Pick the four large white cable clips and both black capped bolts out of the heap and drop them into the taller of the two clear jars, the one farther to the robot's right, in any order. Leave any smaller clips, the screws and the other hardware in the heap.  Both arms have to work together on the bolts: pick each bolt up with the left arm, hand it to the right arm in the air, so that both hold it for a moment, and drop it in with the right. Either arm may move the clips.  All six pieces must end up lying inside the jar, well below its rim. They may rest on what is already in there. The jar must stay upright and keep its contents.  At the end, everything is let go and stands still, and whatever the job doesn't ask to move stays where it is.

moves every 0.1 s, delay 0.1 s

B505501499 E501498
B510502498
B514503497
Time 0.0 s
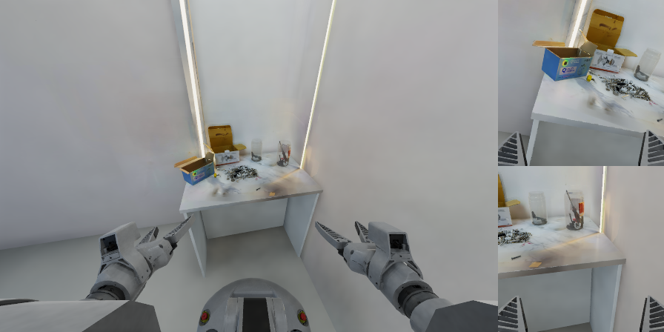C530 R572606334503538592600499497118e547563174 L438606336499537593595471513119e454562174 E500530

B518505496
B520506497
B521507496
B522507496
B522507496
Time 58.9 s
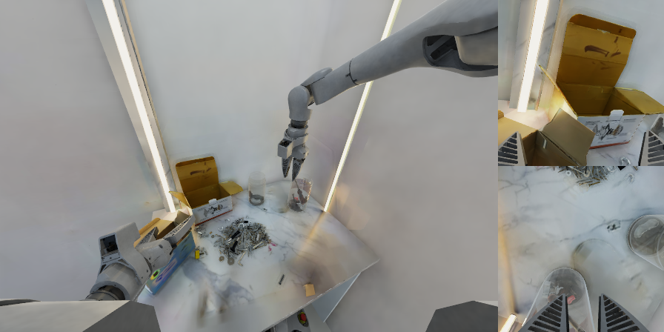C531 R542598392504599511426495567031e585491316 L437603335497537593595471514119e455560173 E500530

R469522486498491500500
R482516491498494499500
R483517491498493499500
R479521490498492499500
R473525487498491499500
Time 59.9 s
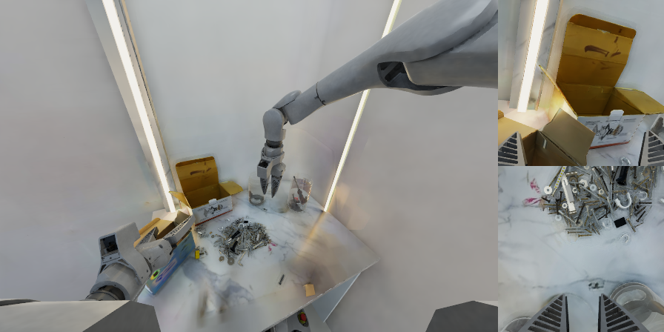C531 R518615381501600506412498547031e574498322 L437603335497537593595471514119e455560173 E500530

R483518491498493500500
R478521490499492500500
R473525487498491499500
R482517491499493499500
R483518491499493499500
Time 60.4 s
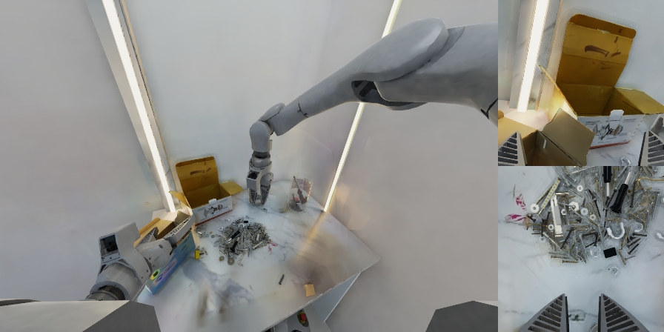C531 R507624376500600504407499537031e567505324 L437603335497537593595471514119e455560173 E500530

R478520490499492500500e487522505
R474523487498491500500e485526506
R485519489498494499500
R487516491498495499500
R487514494499495499500
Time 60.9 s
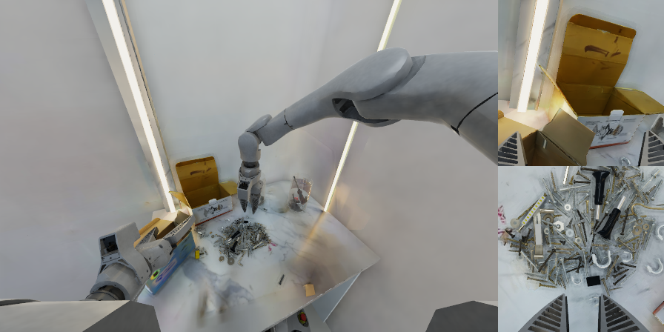C531 R497631372499600502404499527031e561512326 L437603335497537593595471514119e455560173 E500530

R488514494499495499500
R491512494499496499500
R493510495500497500500
R494508496500497500500
R496507497
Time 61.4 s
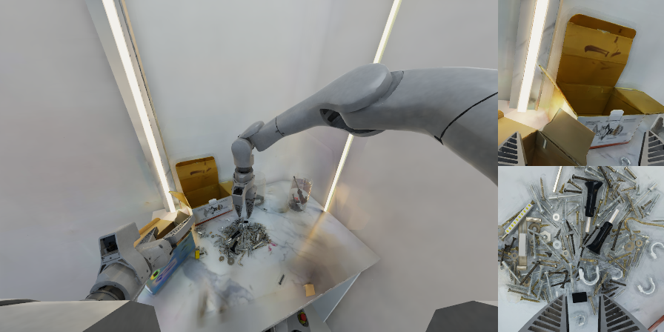C531 R492635370499600501402499521031e557517326 L437603335497537593595471514119e455560173 E500530

R496506498500498499500
R497505499
R497505498500498499500
R498506498499497499500
R499505499
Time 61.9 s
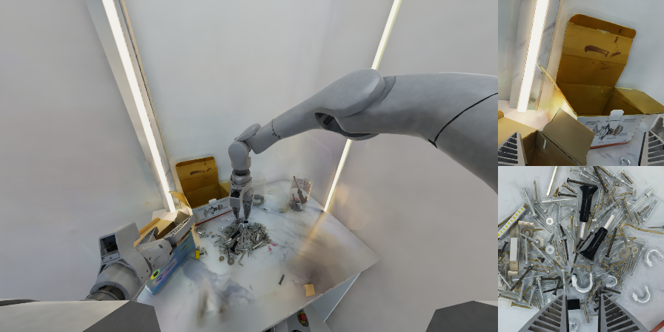C531 R490637369499600500402499519031e555518326 L437603335497537593595471514119e455560173 E500530

R500504499
R501502500
R502502500
R502502500
R502502500
R501502500
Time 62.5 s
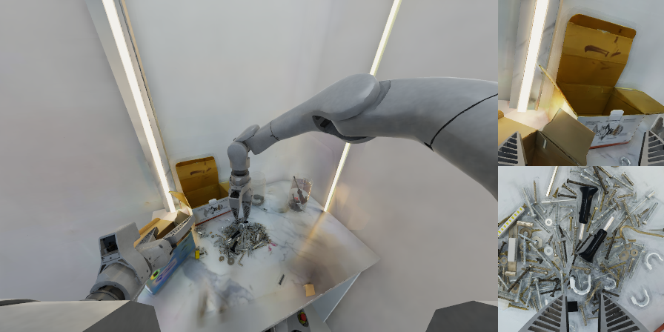C531 R490638369500600500402500518031e554520326 L437603335497537593595471514119e455560173 E500530

hold
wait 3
R500502499
R500504498500499500500
R500505497
R500505496500498500500
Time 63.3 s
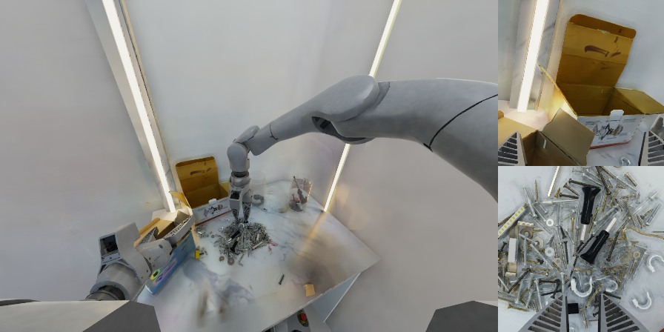C531 R489639368500600499401500517031e554520326 L437603335497537593595471514119e455560173 E500530

R501506497
R501506497
R500506496500499500500
R500506497500498500500
R501505498
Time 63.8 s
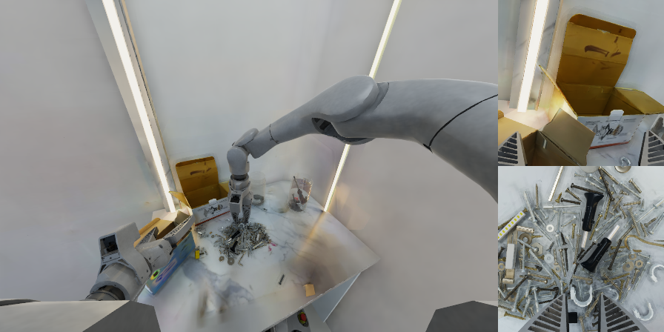C531 R489641366500600500401500514031e554521326 L437603335497537593595471514119e455560173 E500530

R501506498
R501507500
R501508500
R501507501
R501506501
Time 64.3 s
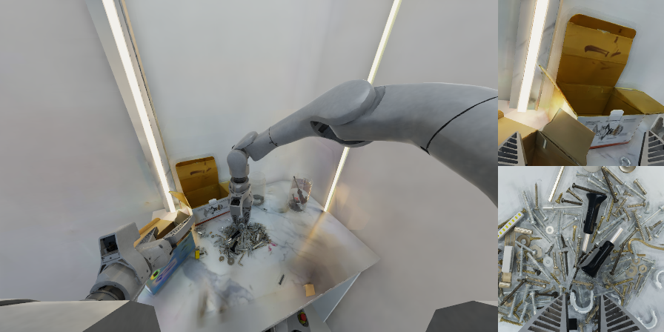C531 R489644365500600499401500513031e553522326 L437603335497537593595471514119e455560173 E500530

R501507501
R501507500
R501505500
R501504501e504506501
R501504502e504507501
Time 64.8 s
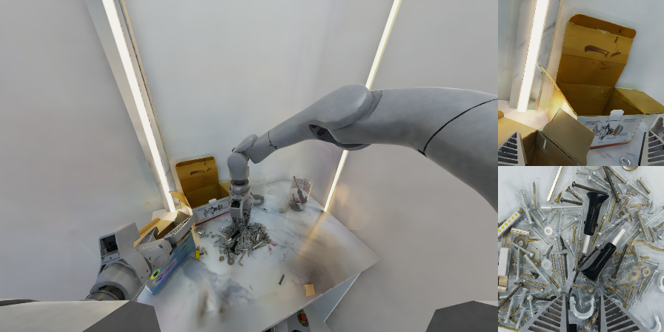C531 R489646365500600500401500512031e553524326 L437603335497537593595471514119e455560173 E500530

R502503501500501500495
R502501502501501500495
R501500502501501500491
R500499502500500500491
R501499503500500500491
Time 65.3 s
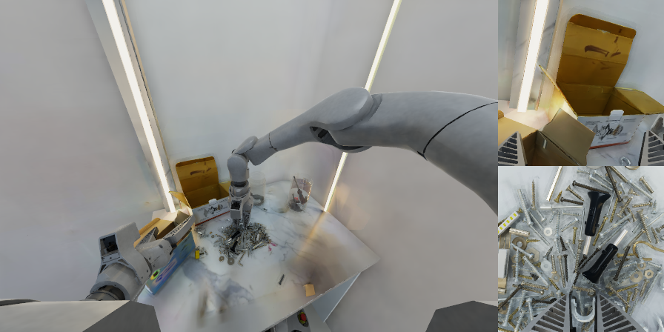C531 R490646366500600500401500513023e554525326 L437603335497537593595471514119e455560173 E500530

R500500500500500500491
R500501499500500500495
R500500501500500501495
R500500501500500500495
R501500501500500500506
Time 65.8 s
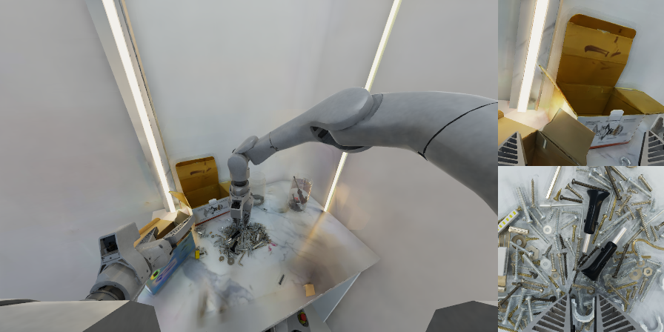C531 R490646366500600500401500513023e554525326 L437603335497537593595471514119e455560173 E500530

hold
hold
hold
R501486500500502500500 L504500501498504502484
R501471501501504500500 L508500501497509504484
R507464506501508500500 L513497503497511504476e461509504
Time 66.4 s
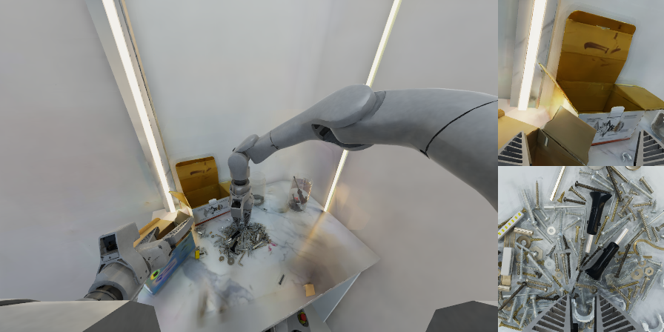C531 R490642365500600500401500515023e556521326 L437604335501540592596474510101e451562174 E500530

R514465510501510500500 L514497504497511504485e455509506
R518465512502511501500 L515498504497513506493
R511476508502507501500 L510498503498509504500
R516480510501509501500e518487498 L511497503498508503484
R522480511501512501500e521488497 L512498503497510504484e471512514
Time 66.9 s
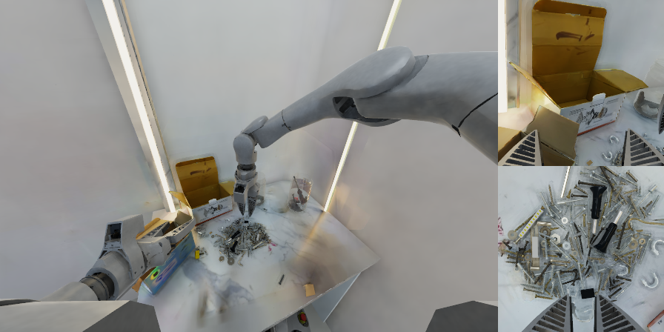C531 R497629369500600502404499529023e563510326 L442604336513545588598481495077e436567177 E500530

R527476514502514500500 L514498503497512504492e465515519
R518482509501510500500 L509498503498508504500
R519483510501510500500 L510498503498508504485
R524481511501512500500 L511498503497510504485
R529477514502513501500 L513497503497511505492
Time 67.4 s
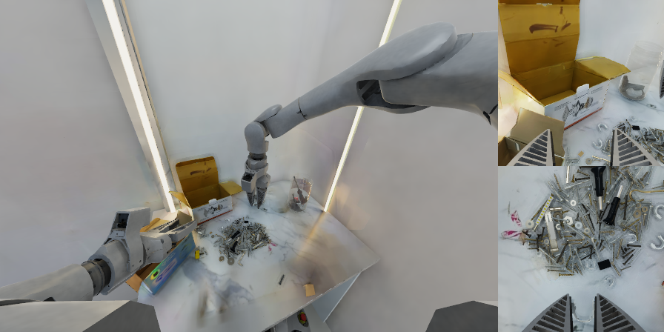C531 R508620374500600505411498546023e571504324 L447604336524552582597487480050e423572185 E500530

R520484510501509501500 L509496504498508503500e467501519
R519483510501510501500 L509497503498508503484e463497521
R523481511501512500500 L507501503497510506484
R529477514501514500500 L510501503496511506492
R519484509501510500500 L506499504498507504500
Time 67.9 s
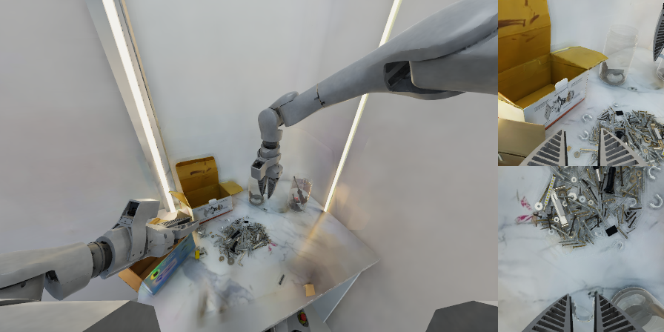C531 R520610380501600507421497562023e579498321 L452604337533558574593492465033e408574199 E500530

R519484509501510500500 L505498505498507504485e467491527
R523481510501512501500 L509500503496509505485e453475532
R529477513502514501500 L507501504495510507492
R520484509501510500500 L504500504497507506500
R519485509501509500500 L505502504497507506500e469471530
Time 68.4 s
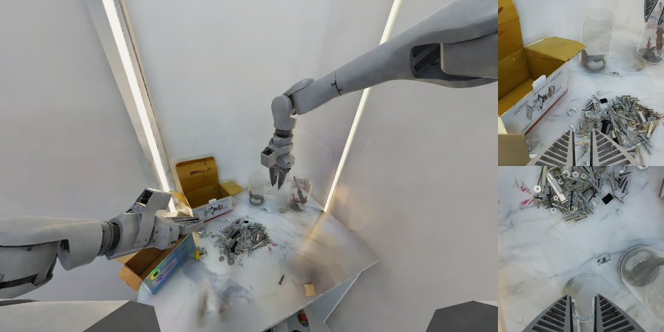C531 R530602385502600509433495574023e585494317 L456604338538565566588496453016e391568215 E500530

R524482511501512501500 L510504503495508506500e465458536
R530479513502514501500e509487491 L511505503494509507500
R519486509501510501500e503488494 L505503504496506505500
R519490511502509501500 L506504505495505505500e480449533
R527494512502512500500 L511508504493506506500e481433545
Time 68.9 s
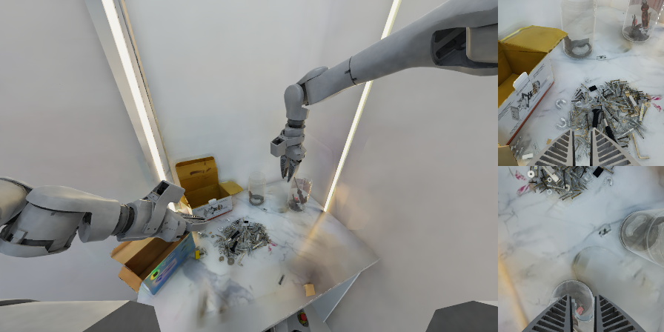C531 R541596390503599511447493584023e588491314 L462605339540573555582497443016e379549233 E500530

R534495513502515500500 L513513502491507509500
R534499513501514501500 L512515502490504509500
R535502513501514501500 L510514506491501509500
R535506511501514501500 L510514507491500508500
R523506506501510501500 L505499516497499506500e503509552
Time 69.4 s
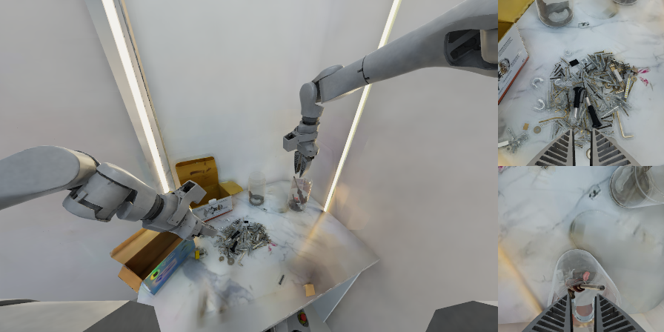C531 R559595396506599513468490594023e592491313 L468617335534586537579494439016e377527256 E500530

R509504502500505501500 L511502520494495509500e510536576
R501502499 L518510519489493511500e518503600
R500502498 L526516519486492514500e533466622
R499502497 L528522518482491517500e553437636
R499502498 L516519515485492519500e551430620
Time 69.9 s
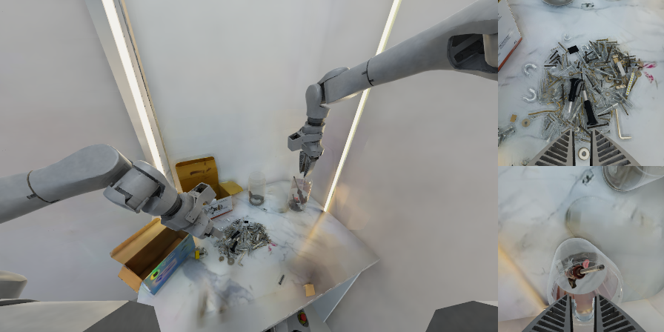C531 R561596397506599514471489595023e593492312 L476622337532590529583487446016e380531274 E500530

R500502498e496494500 L506525514483491524500e566417622
R500501498e496493499 L494530513482490528500e577411616
R497496502 L481533516483489531500e582411605
R498498502 L466528520489490531500e574413582
L459524525492490529500e570421564
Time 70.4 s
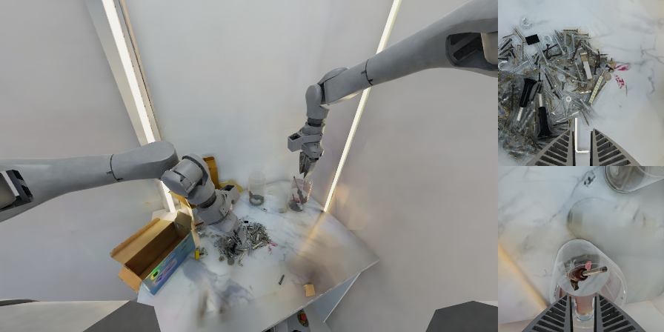C531 R561596397506599513472490595023e593491312 L490631333525596509586482453016e393523300 E500530

L462516531496491524500e562435545
L477504532500493516500e548455528
L500496523501497506500
L506501507499499502500
Re496494499 L504505501498499502500e520488508
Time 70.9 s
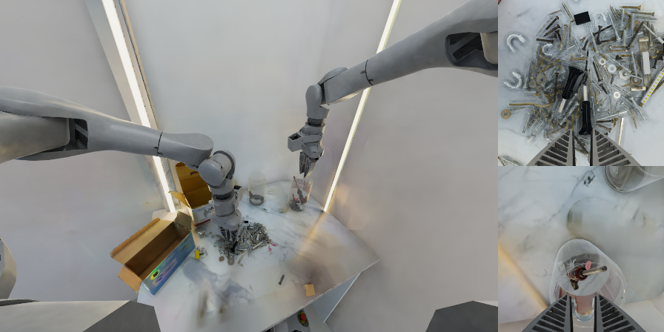C531 R561596397506599513472490595023e592490312 L481636342502600505592500462016e413505316 E500530

Re496494499 L503506499497498502500e522484507
R499498501 L505501506499498501500
L504502505499498501500
L502502501e517487503
L501502499e514487502
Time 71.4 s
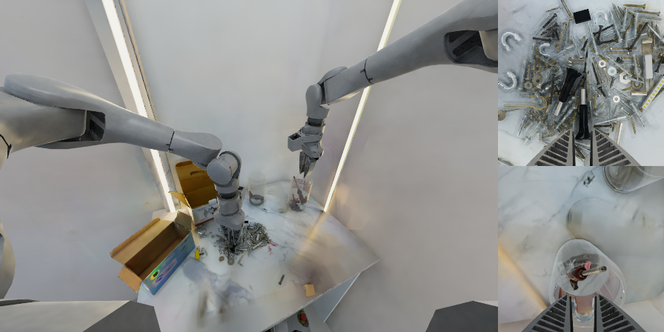C531 R561596397506599513472489595023e591489312 L482639340499600499594500465016e420502319 E500530

L503496505
L502498502
hold
hold
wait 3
R500501500500500500514 L500502501
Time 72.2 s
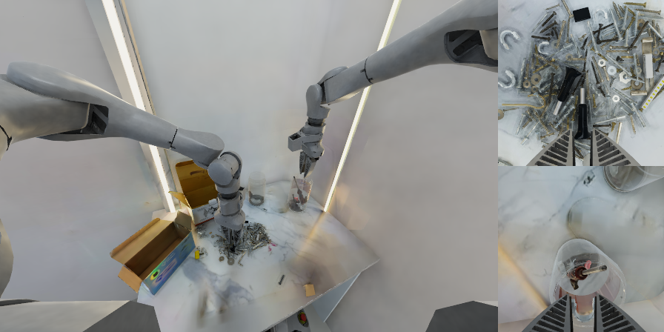C531 R561596397506599513472489595023e591489312 L482638341499600501594501465016e423499319 E500530

R500501500500500500510 L501504502
R500500500500500500506 L501506503e513493503
L501507503e516491503
L502502507
L501503505
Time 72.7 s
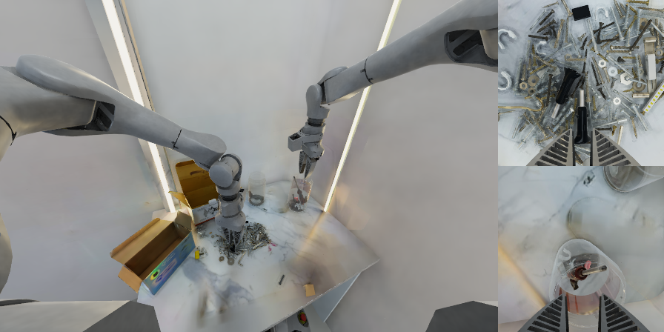C531 R561596397506599513472489595032e591489312 L483641342500600500594501465016e427498320 E500530

L500505503
L500506503e510498502
L501507503e512497502
L502504506
Re496495500 L501504503
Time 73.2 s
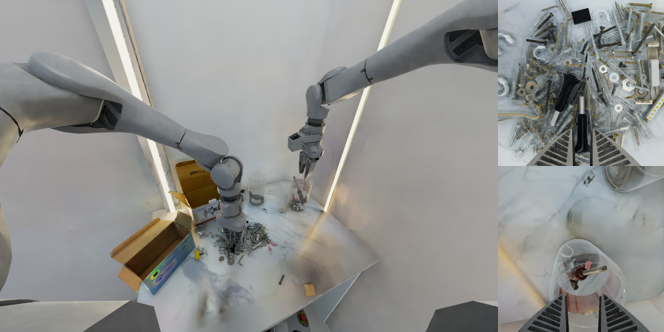C531 R561596397506599513472489595032e591489312 L484643344500600501594501465016e430497321 E500530

Re496495500 L500506501
R498498502 L499507500
L499507500
L499507500
L499507500
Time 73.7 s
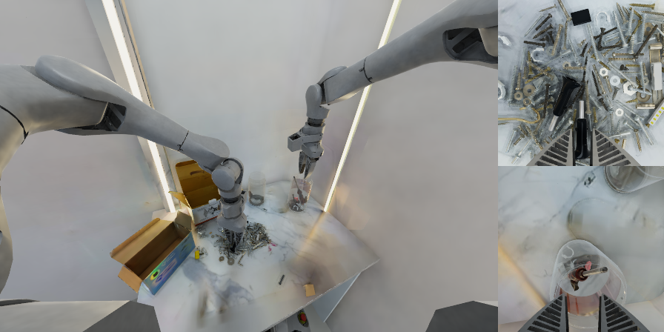C531 R561596397506599513472489595032e590488312 L484645344500600501594501465016e431499321 E500530

L499507501
L499506501
L499505500
L500504500e505500501
L500503500500501500495e505499501
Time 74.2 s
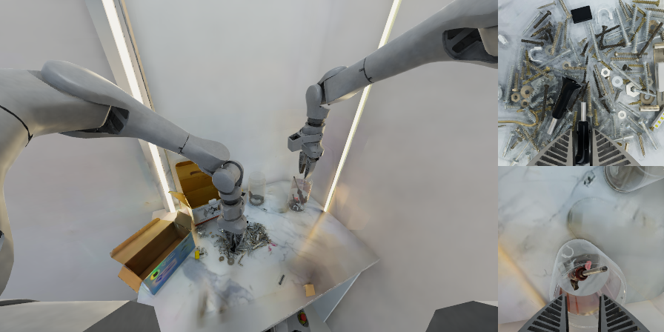C531 R561596397506599513472489595032e590488312 L484647344500600501594501465017e431500322 E500530

L500500500500500500495
L500500500500500500495
L500500500500500500505
hold
hold
